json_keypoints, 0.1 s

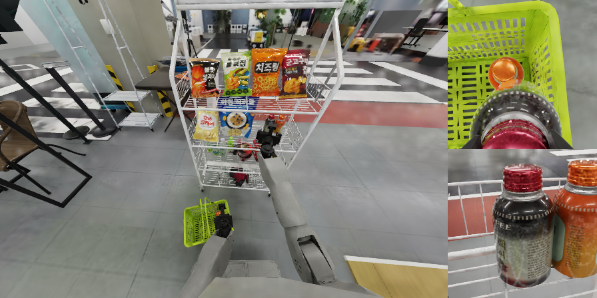R 776 -221 -153, 94 -33 -9, -33 -95 0, 89. L 391 73 -548, 54 8 -84, 15 -99 0, 38. Base. Camera 159 61 346, 68 0 -73, 0 -100 0
{"right": {"points": [663.0, -181.7, -143.0, 793.8, -169.2, -153.1, 758.2, -272.2, -153.6]}, "left": {"points": [326.2, 62.7, -447.5, 395.6, 43.8, -547.8, 387.1, 101.3, -547.7]}, "base": [0.0, 0.0, 0.000]}

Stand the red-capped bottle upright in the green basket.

{"right": {"points": [663.0, -181.7, -143.0, 793.9, -168.9, -153.2, 758.1, -272.5, -153.6]}, "left": {"points": [326.6, 63.2, -449.6, 392.8, 62.9, -550.3, 389.9, 82.7, -550.2]}}
